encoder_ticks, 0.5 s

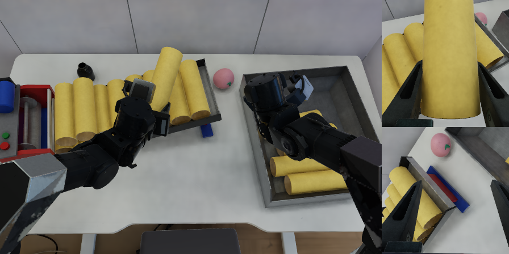R joints 29 107 -67 6 -23 71, 406 -182 214, 76 -4 -65, -52 -64 -57, 75. L joints -40 109 -57 -24 19 -12, 393 67 224, 85 -28 -45, -31 -95 1, 54. Camera -7 3 863, 47 -2 -88, -2 -100 1
2380,3265,1289,2116,1786,2853,75,1590,3287,1403,1774,2265,1915,54

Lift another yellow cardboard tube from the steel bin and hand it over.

2308,3365,1216,2231,1810,2936,76,1674,3262,1414,1857,2304,1916,42
